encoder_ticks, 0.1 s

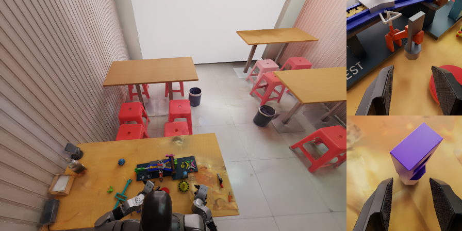R joints 20 -29 -2 -47 71 40 -64, 194 -237 23, 61 -34 -71, -49 -87 0, 38. L joints -17 65 -40 -42 -59 24 22, 248 54 65, 67 -55 -50, -63 -77 0, 41. Camera -74 -67 1085, 67 -2 -74, -6 -100 -3
2271,1719,2022,1518,2861,2503,1316,38,1852,2793,1590,1570,1371,2324,2293,41

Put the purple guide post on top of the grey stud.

2256,1722,2031,1567,2826,2488,1355,39,1852,2793,1590,1570,1371,2324,2293,41
